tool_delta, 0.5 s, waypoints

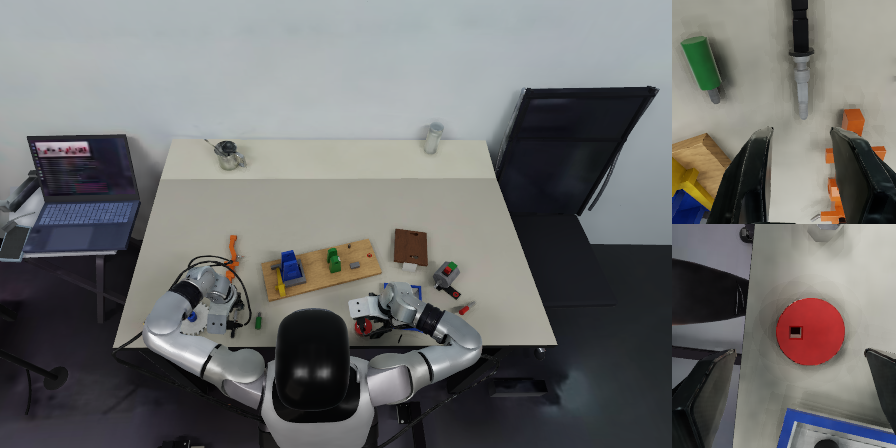R 111 1012 384, -30 95 -6, -15 1 99, 71. L -252 1007 426, 1 99 14, -99 -1 14, 30. Camera 1068, 2 82 57, 100 -2 0

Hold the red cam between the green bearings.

R496504500499498499501 L500500500500500500501
